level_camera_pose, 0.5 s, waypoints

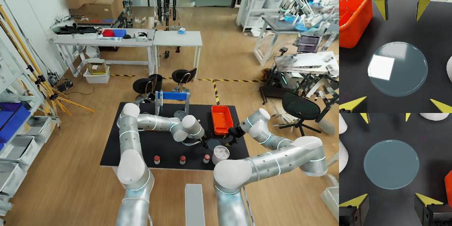R 464 1214 776, -52 85 -6, -6 4 100, 60. L 301 1216 755, 49 87 8, 14 1 -99, 70. Camera 1269, 0 75 67, 100 0 0
R616803444448585494494504600060 L575804439549587508514501401070

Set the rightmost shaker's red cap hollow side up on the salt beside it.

R614773439419559493524544587060 L568789421565570528535505406070
